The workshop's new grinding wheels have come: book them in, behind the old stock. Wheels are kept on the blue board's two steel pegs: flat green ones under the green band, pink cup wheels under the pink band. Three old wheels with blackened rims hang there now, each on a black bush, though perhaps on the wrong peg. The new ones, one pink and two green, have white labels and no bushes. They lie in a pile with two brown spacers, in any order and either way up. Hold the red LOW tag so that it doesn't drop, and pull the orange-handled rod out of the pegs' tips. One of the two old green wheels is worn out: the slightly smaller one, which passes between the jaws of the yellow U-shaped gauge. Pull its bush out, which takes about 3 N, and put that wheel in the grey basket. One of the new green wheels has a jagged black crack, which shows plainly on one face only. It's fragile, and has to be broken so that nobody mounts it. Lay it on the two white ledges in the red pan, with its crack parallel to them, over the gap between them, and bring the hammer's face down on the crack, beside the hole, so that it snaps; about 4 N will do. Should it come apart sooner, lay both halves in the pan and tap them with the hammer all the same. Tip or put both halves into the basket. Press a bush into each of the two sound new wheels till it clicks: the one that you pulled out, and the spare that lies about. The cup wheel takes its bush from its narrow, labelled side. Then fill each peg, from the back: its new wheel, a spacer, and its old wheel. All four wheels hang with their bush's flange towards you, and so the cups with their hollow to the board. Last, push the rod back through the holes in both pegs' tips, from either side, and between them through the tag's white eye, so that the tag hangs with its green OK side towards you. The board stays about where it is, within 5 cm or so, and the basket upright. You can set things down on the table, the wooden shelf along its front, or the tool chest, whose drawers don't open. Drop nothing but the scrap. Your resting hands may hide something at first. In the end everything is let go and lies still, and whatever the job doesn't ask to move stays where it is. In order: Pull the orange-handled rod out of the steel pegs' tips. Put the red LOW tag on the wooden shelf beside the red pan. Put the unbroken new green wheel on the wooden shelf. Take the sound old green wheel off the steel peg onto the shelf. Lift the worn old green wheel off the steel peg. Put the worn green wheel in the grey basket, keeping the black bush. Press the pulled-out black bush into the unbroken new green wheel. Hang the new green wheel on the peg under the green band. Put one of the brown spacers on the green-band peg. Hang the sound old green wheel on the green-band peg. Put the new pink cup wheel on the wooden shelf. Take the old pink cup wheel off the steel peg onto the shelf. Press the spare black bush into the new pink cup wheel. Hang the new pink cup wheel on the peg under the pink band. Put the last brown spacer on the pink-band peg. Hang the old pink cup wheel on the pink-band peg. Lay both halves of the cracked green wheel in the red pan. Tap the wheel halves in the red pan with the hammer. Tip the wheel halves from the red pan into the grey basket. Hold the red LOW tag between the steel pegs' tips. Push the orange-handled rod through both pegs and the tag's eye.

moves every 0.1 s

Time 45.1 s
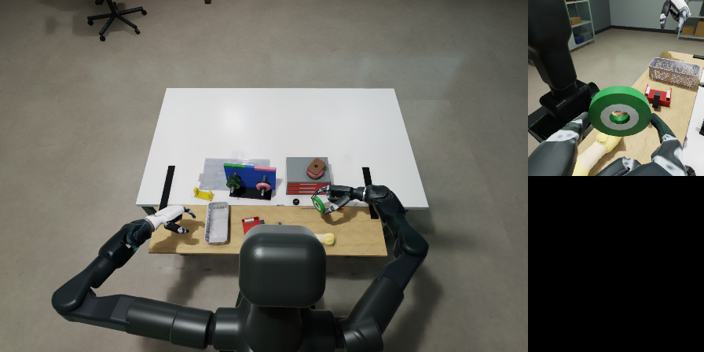C558 R552765383423533446445507583068e614738330 L430772366548586483529503596050e372722290

hold
hold
hold
hold
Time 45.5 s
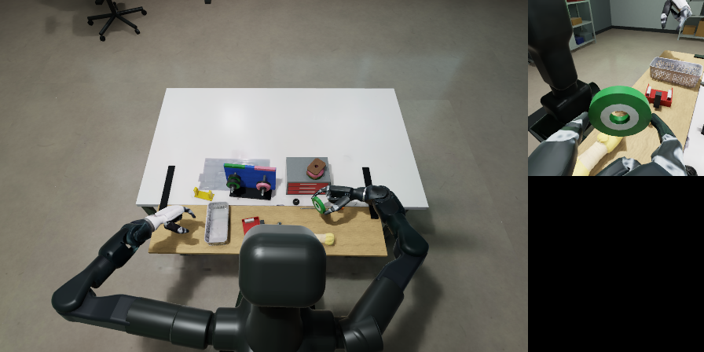C558 R552766383423533445444507583068e614738330 L430772366548586483529503596050e372722290

hold
hold
hold
hold
R498502497502499499500
